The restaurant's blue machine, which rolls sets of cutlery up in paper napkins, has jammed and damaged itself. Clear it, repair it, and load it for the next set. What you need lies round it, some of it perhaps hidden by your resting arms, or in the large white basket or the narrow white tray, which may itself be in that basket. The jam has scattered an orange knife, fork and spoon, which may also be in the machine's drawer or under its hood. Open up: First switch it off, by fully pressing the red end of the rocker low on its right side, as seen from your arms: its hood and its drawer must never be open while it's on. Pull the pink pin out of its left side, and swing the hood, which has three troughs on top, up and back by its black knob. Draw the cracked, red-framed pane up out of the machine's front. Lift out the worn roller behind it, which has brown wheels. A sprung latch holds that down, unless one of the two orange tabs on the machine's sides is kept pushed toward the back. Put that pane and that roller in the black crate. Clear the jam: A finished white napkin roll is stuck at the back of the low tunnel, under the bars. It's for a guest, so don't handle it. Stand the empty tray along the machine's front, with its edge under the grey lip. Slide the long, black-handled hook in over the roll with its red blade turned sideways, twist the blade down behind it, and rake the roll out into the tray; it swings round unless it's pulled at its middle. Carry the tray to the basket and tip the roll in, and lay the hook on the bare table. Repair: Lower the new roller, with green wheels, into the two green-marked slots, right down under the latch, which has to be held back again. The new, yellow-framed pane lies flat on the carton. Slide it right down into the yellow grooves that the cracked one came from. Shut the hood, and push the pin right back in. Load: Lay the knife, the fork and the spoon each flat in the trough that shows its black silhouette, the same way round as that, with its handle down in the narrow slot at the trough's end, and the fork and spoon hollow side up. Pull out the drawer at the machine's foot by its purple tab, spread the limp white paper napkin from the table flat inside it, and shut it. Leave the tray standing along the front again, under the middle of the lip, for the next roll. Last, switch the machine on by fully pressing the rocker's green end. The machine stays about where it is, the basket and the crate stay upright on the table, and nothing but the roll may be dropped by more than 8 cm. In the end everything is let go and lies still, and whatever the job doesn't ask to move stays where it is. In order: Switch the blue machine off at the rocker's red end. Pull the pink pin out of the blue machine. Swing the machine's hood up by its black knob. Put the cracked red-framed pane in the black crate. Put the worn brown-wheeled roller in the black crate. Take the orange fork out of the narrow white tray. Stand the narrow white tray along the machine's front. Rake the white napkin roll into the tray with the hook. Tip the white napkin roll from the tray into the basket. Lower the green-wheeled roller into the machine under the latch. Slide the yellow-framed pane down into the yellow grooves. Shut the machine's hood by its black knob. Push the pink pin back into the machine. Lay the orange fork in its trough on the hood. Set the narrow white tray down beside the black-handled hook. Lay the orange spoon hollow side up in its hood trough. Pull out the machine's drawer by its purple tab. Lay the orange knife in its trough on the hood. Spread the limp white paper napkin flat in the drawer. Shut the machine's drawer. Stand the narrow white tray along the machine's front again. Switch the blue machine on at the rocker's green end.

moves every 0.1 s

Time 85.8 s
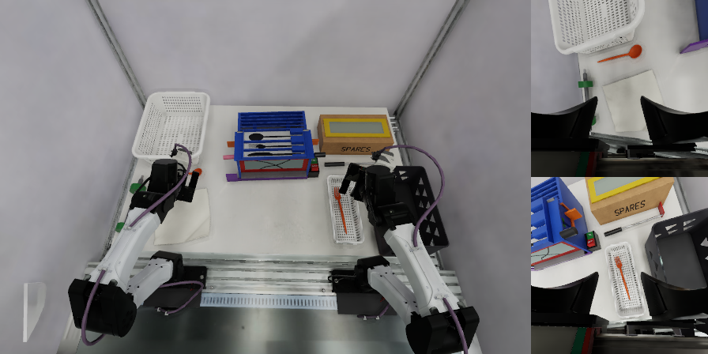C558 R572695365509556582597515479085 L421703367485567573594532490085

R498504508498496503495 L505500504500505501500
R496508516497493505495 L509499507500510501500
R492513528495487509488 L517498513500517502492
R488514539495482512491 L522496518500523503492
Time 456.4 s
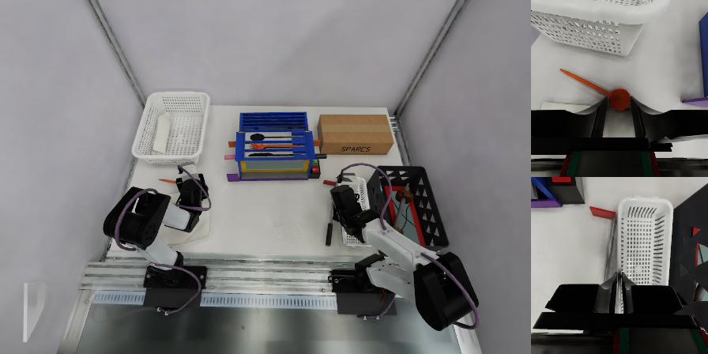C558 R566728358513571569599488494007 L429734384476542588597500526043

L498500499
L498500499
hold
hold
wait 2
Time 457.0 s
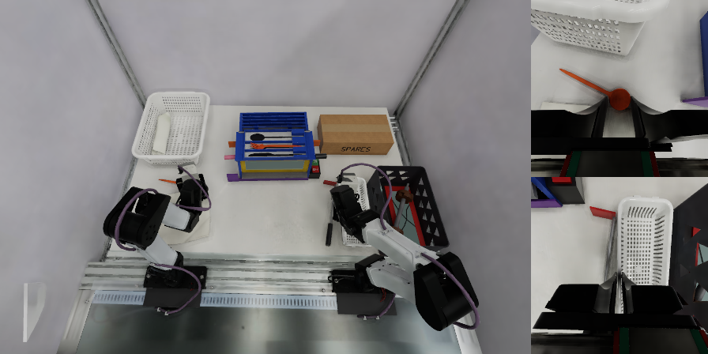C558 R566728358513571569599488494007 L429734384476542587597501526043

hold
hold
hold
hold
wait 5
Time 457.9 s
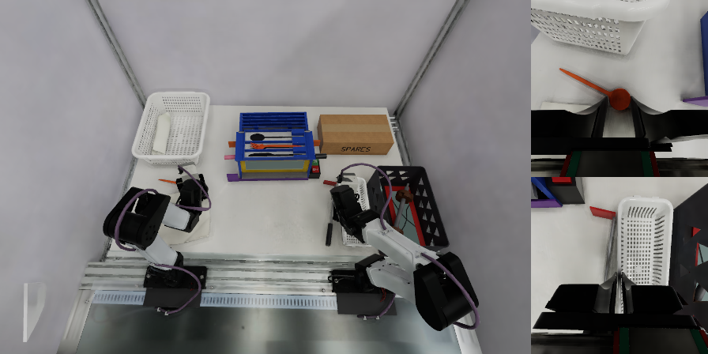C558 R566728358513571569599488494007 L429735384476543587597501526043

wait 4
L500499501501500500514
L500499501501500500513
L500499501501500500512
L500498501
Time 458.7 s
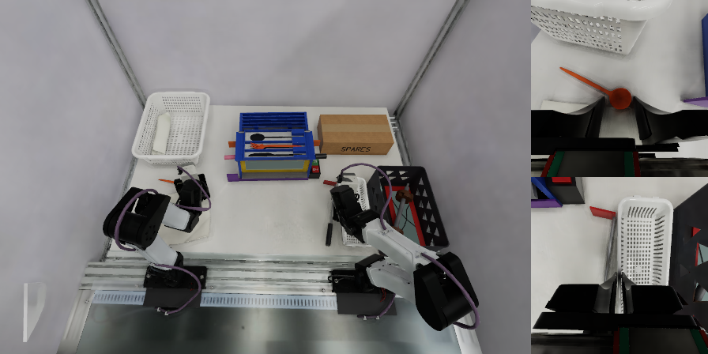C558 R566728358513571569599488494007 L428735384476543587596500527055

L500498501
L500498501
L500498501
L501490498500501500500
L502483495499501500500
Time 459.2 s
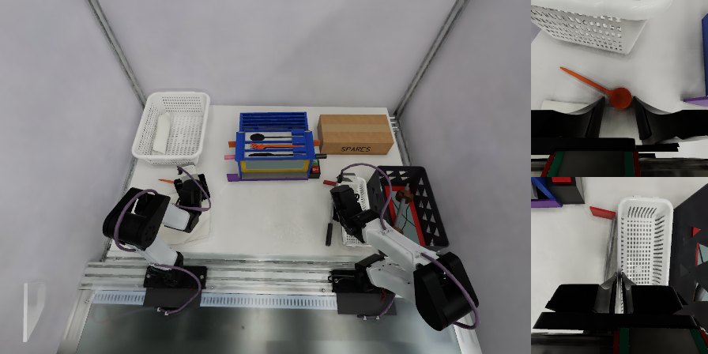C558 R566728358513571569599488494007 L428735384476543587596500527055

L501475493498498499500
L501470493497495499500
L497478497496488498500
L493485503496480497500
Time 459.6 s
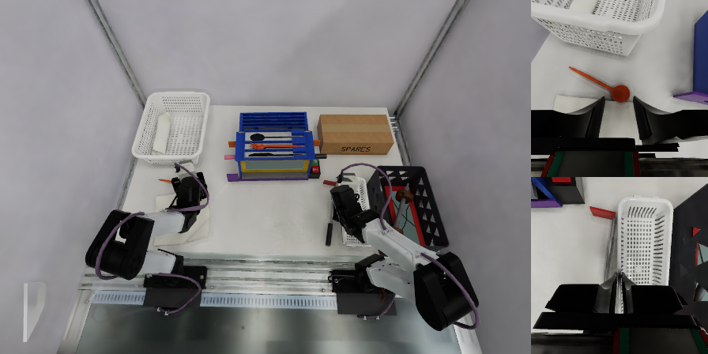C558 R566728358513571569599488494007 L429727381474546585596500530055

L487491506496474496493
L484494506496470496493
L483492506497469496492
L483491506498468496500
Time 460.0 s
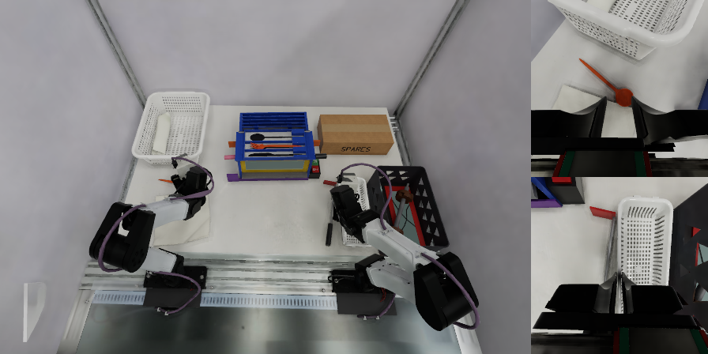C558 R566728358513571569599488494007 L426727382459552575587499548047

L483490505499468496495
L482491503499468497500
L482491502498468498495
L481491501498467498500
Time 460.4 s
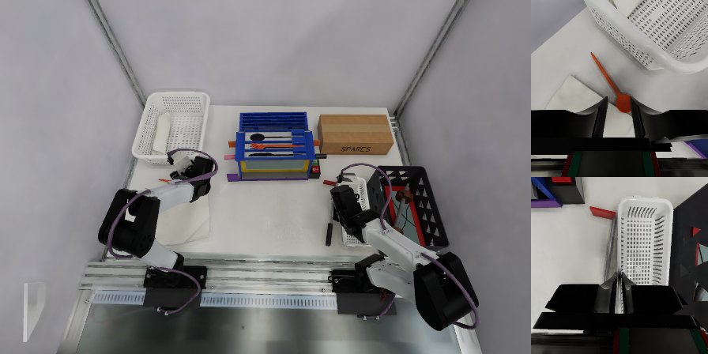C558 R566728358513571569599488494007 L424726384444558559571498570042

L481491501498467499494
L479491499498468499500
L480491496499475501500
L480491495499477502500
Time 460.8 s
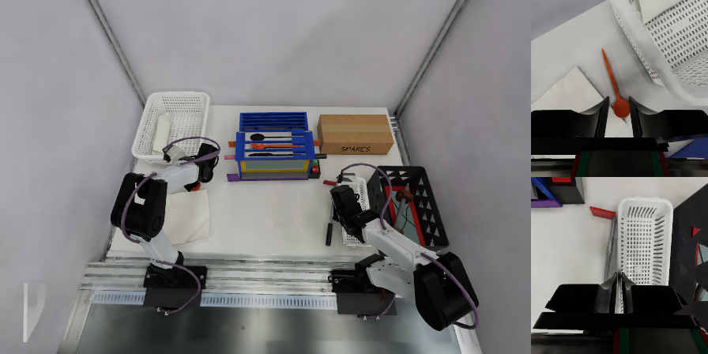C558 R566728358513571569599488494007 L421726386433563540550498586037

L481490496499478502500
L484489500500480502500
L483489501499480502495
L483489499498479502495
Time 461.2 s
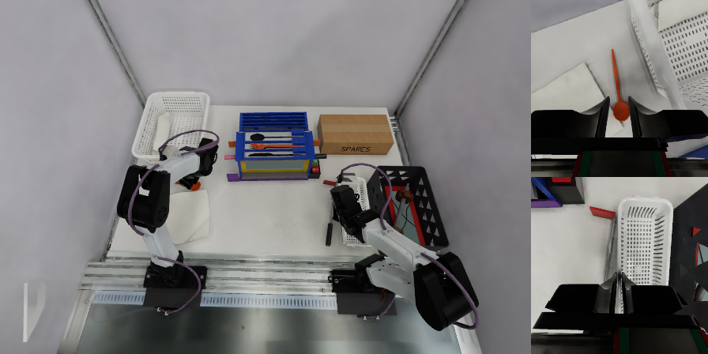C558 R566728358513571569599488494007 L418725385429565525532499595034

L485489500499483503500
L488491498499489503500
L492492495499494503500
L493491498500496503500
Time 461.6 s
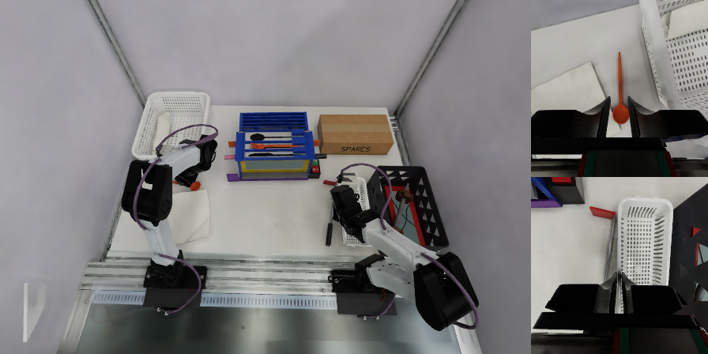C558 R566728358513571569599488494007 L417725385426566516523501597032

L494491501501497503500
L495491503501498503500
L495492503501498503500
L495495503501499503500
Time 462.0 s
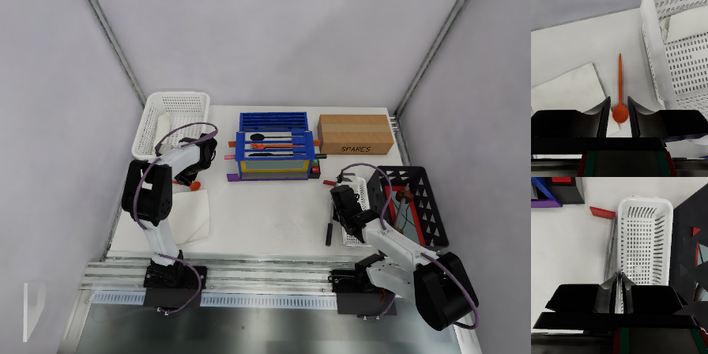C558 R566728358513571569599488494007 L416723385426565515521501598032

L495498501
L496499500
hold
hold
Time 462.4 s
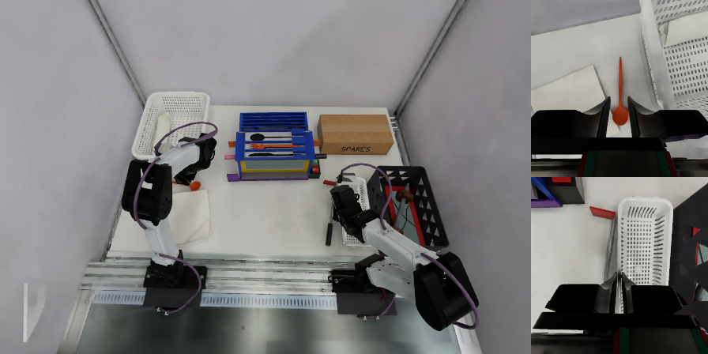C558 R566728358513571569599488494007 L415723385424564515520501598032

hold
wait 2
L504506500504500499500
L507511500508500498500
L506511499507500498500
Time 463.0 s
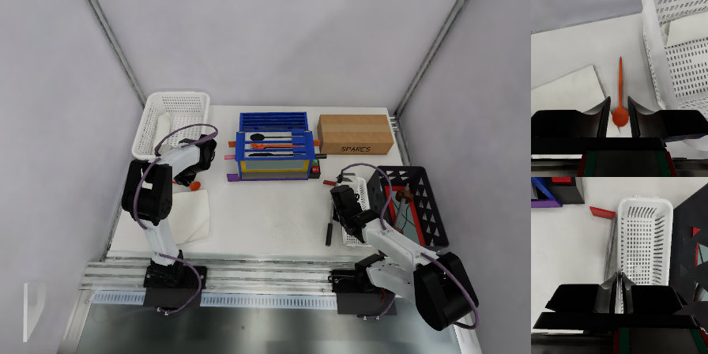C558 R566728358513571569599488494007 L415725384424563515520500598032

L506506500506500498500
L506505504507501498500
L506510503506501498500
L506515500504501499500
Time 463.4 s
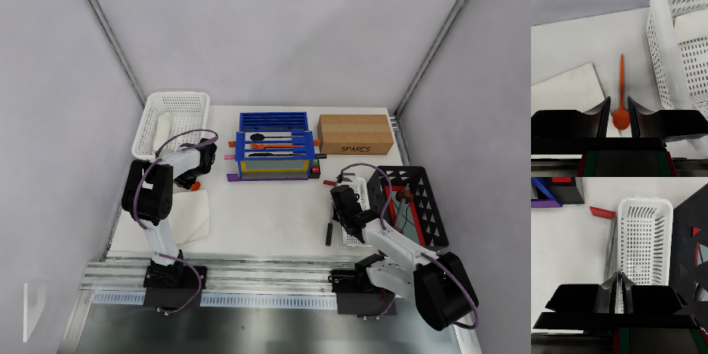C558 R566728358513571569599488494007 L415728384424563516519498598032

L506515501504501499500
L506513502504501499500
L506514501503501499500
L506514502
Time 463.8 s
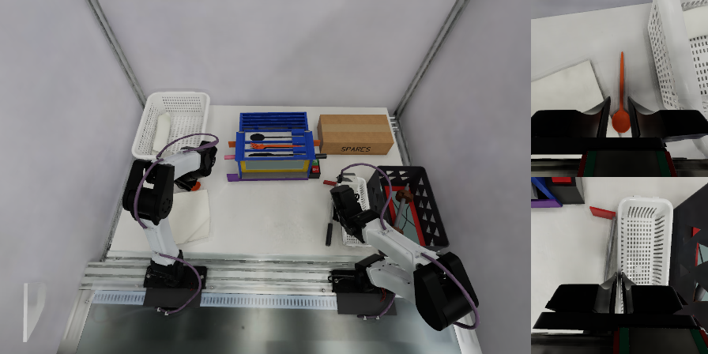C558 R566728358513571569599487494007 L415731384424563518519495598032

L506514502
L505514501
L505514501
L505513501
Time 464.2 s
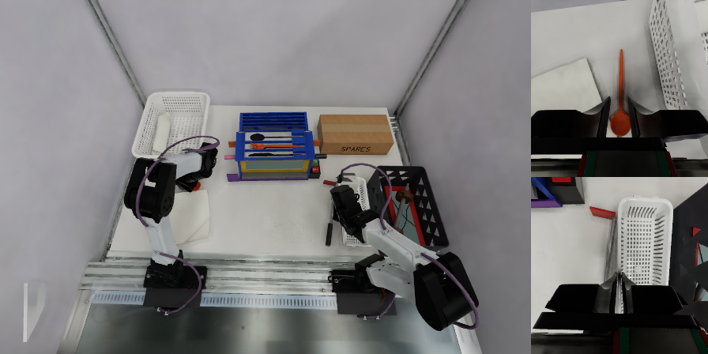C558 R566728358513571569599487494007 L415733385424563518519495598032

L505511501
L505508500
L504506499
L504505498
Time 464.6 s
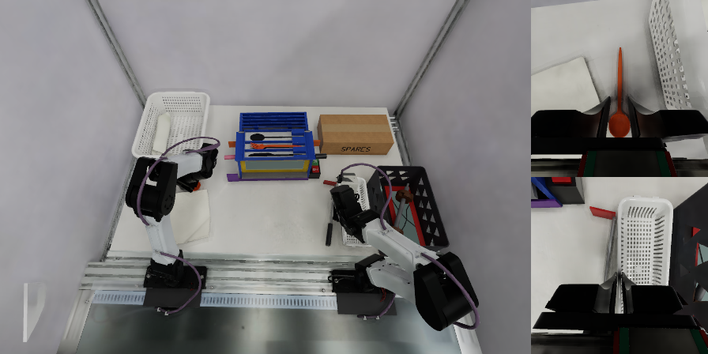C558 R566728358513571569599487494007 L415735385425563518519494598032

L504505498
L504505498
L504503499
L504503498
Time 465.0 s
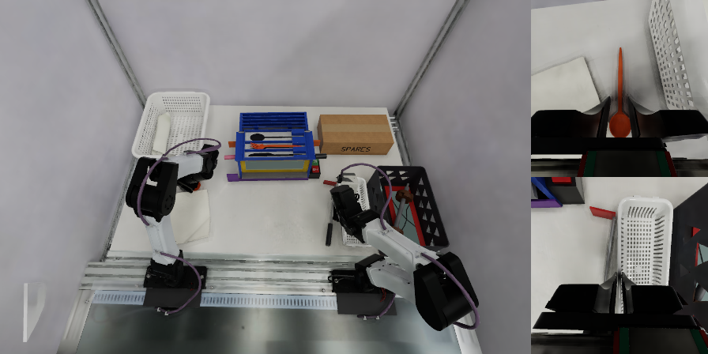C558 R566728358513571569599487494007 L415735385424562519520494598032

L504504498
L504504498
L503504498499500497500
L503503498499500497500
L503504498499500497500
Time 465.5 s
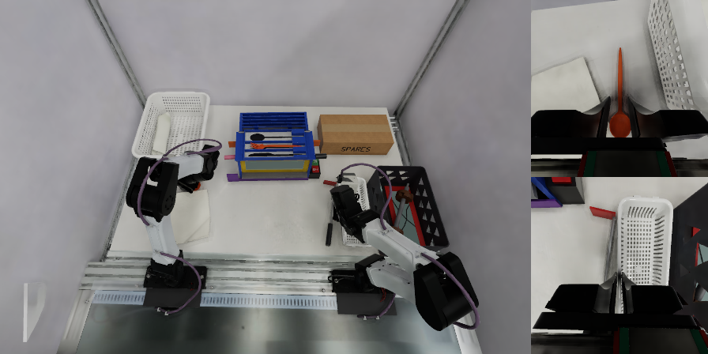C558 R566728358513571569599487494007 L415735385423561520520494598032

L503503498499500497469
L503503498499500497469
L503503500500500497481
L504503501500500497492
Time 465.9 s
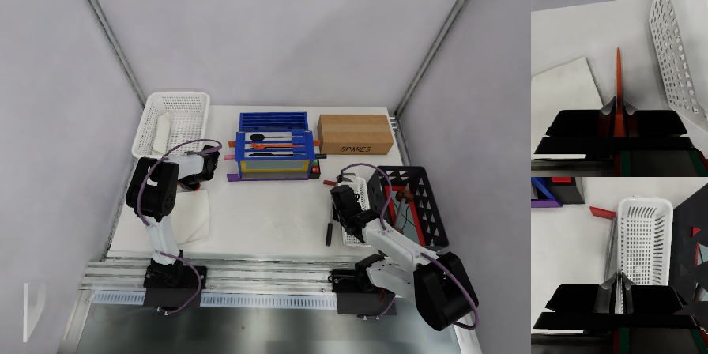C558 R566728358513571569599487494007 L415735385423561519520495598009

L503502501500500497492
L503502501500500497492
L504489497
L505477493
L512460479
L517444465
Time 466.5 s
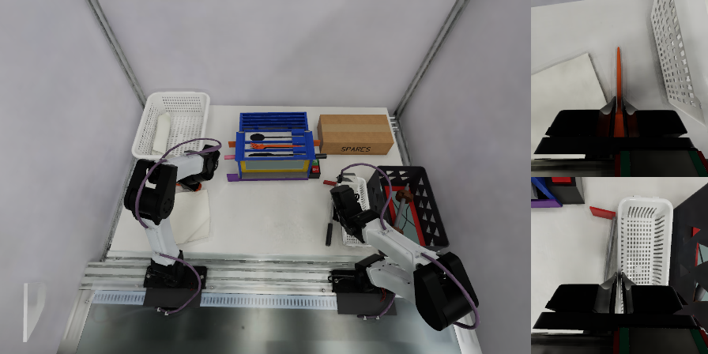C558 R566728358513571569599487494007 L418731382426564519521494598009

L522432461500505501492
L524430460498508503492
L525438471495515506492
L526444484494519507492
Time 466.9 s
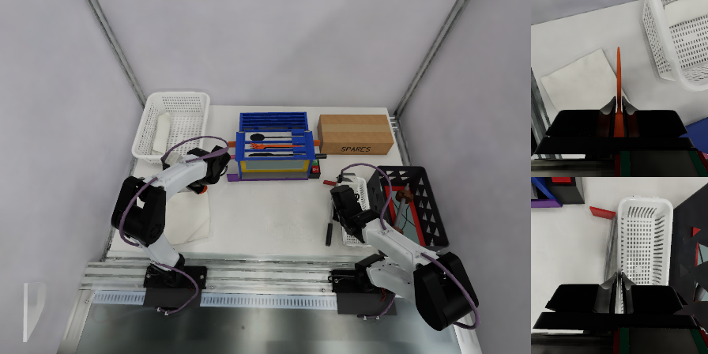C558 R566728358513571569599487494007 L429715373429565528532494595009

L526448495494523507492
L525448501494526508492
L526447503495528508492
L527446504495529509492
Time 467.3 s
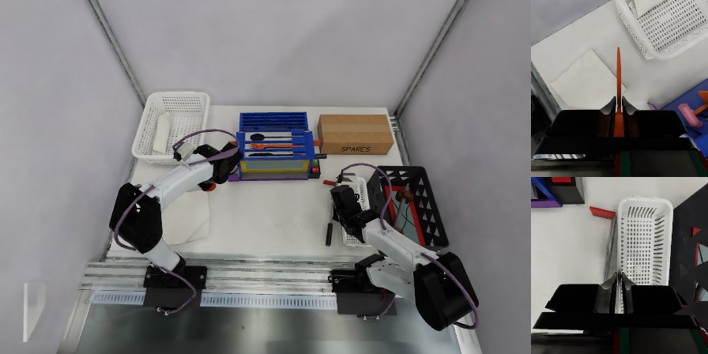C558 R566728358513571569599487494007 L440704373436565542554499584009

L528446504496529509492
L529446503497530509492
L530446500498530510492
L533445497500530510492
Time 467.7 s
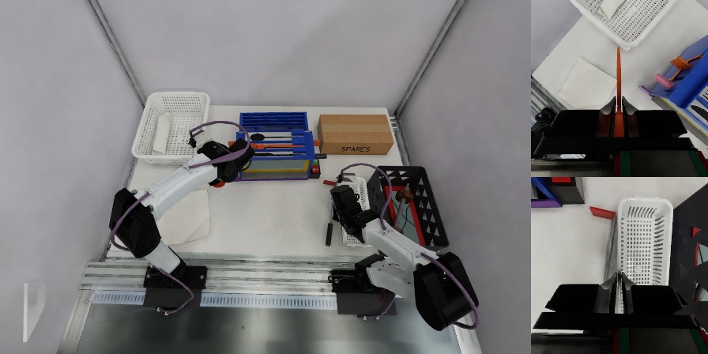C558 R566728358513571569599487494007 L452693373448564557577505564009

L534448494502528509492
L532453492505526509492
L521461494506519508492
L518465499508519508492
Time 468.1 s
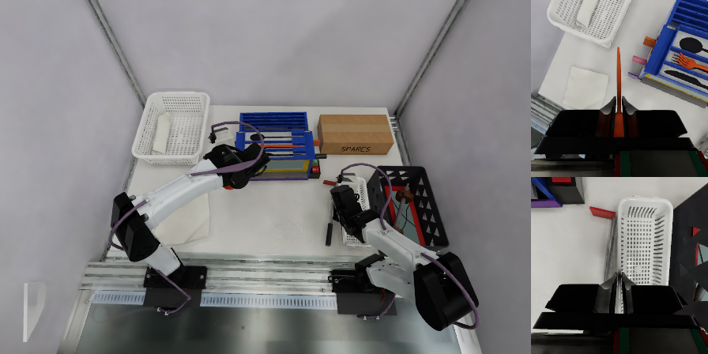C558 R566728358513571569599487494007 L465686370462563568590510541009

L518466505511520507492
L519468514512524506492
L520472520512527505492
L518476526511528505492
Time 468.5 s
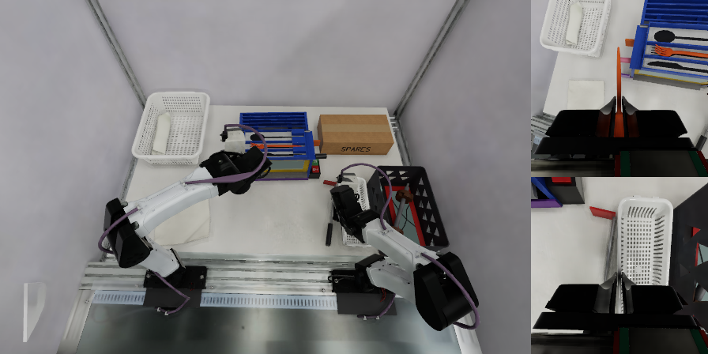C558 R566728358513571569599487494007 L471683370477559578597514519009

L521479530509529504492
L522480533508530502492
L522480535507530502492
L522480535507531501492
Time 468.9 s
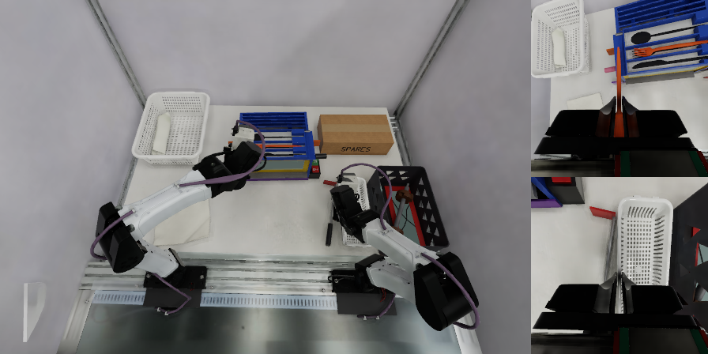C558 R566728358513571569599487494008 L476684377496558581598517492009

L523478534507532501492
L523479534507533501492
L524480533507533501492
L525482533507533501492
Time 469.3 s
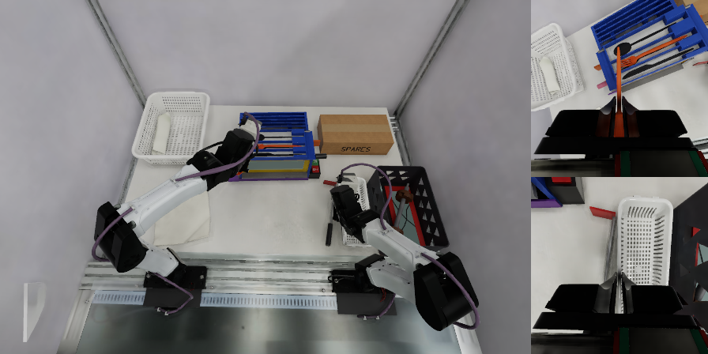C558 R566728358513571569599487494008 L480683384516559579593518468009

L527484534507533501492
L528481535507534500492
L528474536509534499492
L528468537510534497492
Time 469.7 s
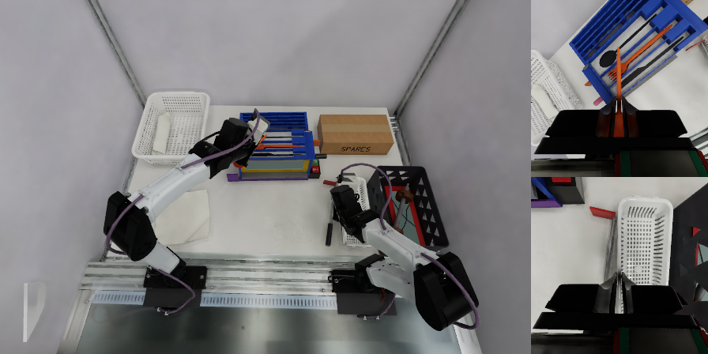C558 R566728358513571569599487494008 L484688391535564568579519442009

L528469535511534497492
L528471534510534498492
L526474532509534499492
L524476530508534500492
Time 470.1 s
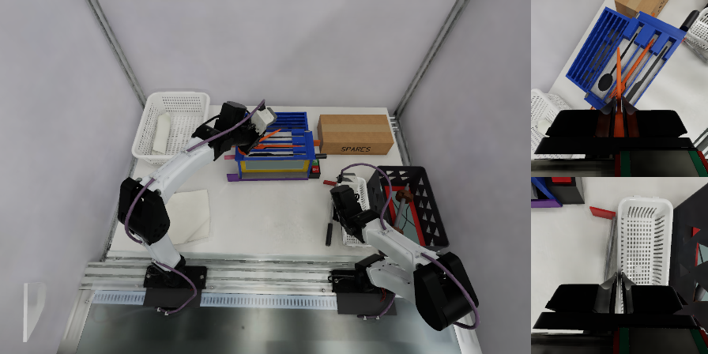C558 R566728358513571569599487494008 L492686402556562554556519420009

L521479527507534500492
L519482525506535501492
L518484523506535501492
L516491519505533501492
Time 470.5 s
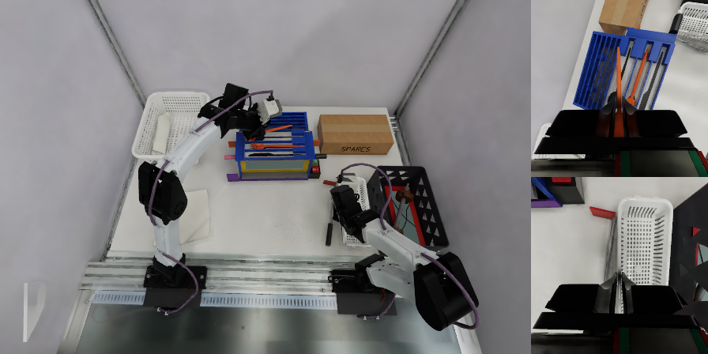C558 R566728358513571569599487494008 L498684411569562537530521407009

L512497513504529501492
L508500507503525501492
L504500503503518500492
L501498500503512498492
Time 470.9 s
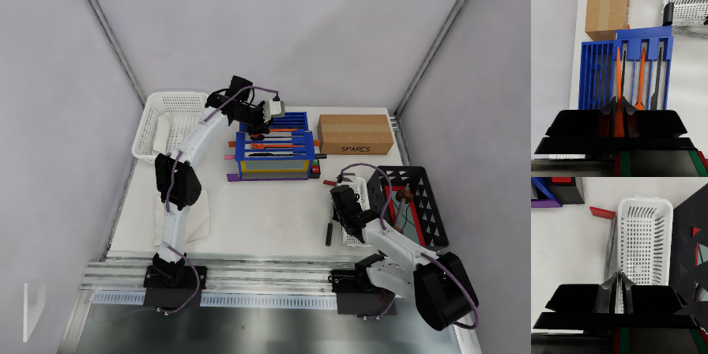C558 R566728358513571569599487494008 L502688415573564522511521403009

L498496499504508497492
L499494502505506497492
L498496504504504497492
L499492507506503496492
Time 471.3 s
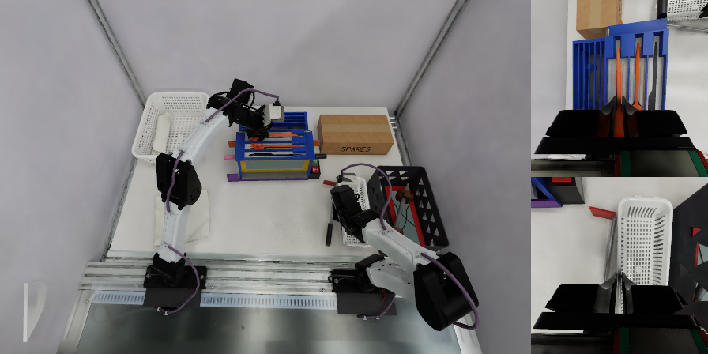C558 R566728358513571569599487494008 L502692413573566518506519402009

L499493507506503496492
L499491508506503496492
L499486507506503496492
L499485506505502496492
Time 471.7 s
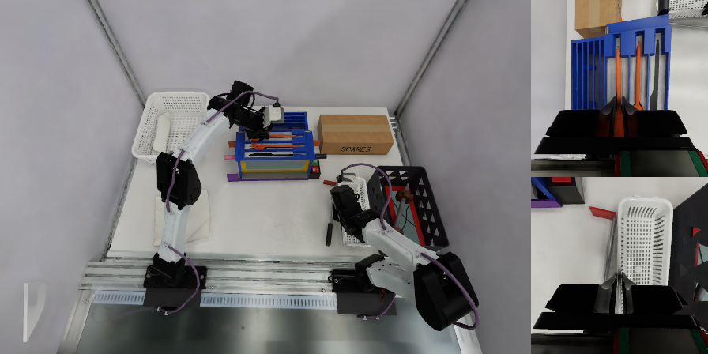C558 R566728358513571569599487494008 L502694413574565517505520402009

L499485506505502496492
L499485505505502496492
L499485506505502496492
L499486506505502496492
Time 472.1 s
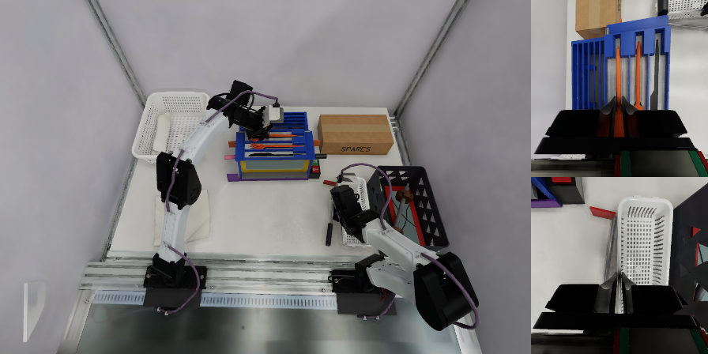C558 R566728358513571569599487494007 L502694414574565517505520402009

L499487505505501497492
L500488503504501498492
L501490501503501499492
L501491499
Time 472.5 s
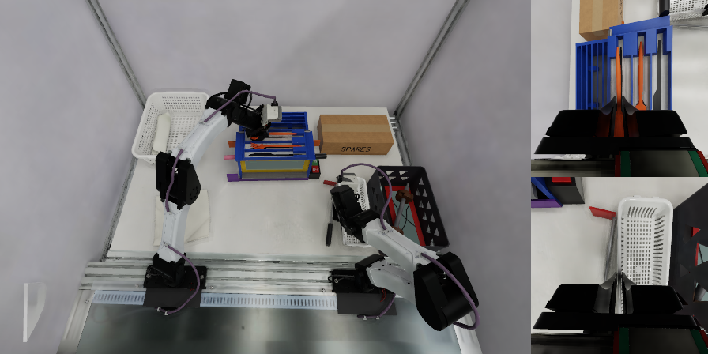C558 R566728358513571569599487494007 L501693415576563517504522403009

L501491500
L501491500
L500492500
L500495498
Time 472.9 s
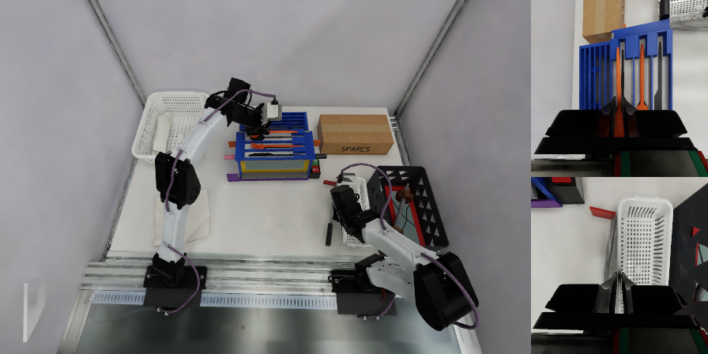C558 R566728358513571569599487494007 L502691416576562519504524403009

L500499497
L499500497
L499500498
L499501498
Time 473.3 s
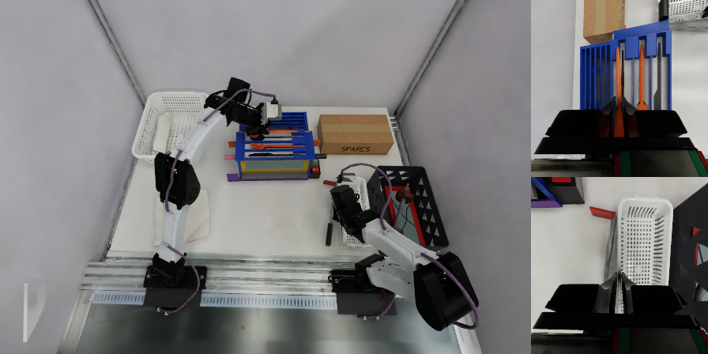C558 R566728358513571569599487494007 L502690415576562519504525403009

L500502498
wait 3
L504503502
L509505503500501500492
L508505503
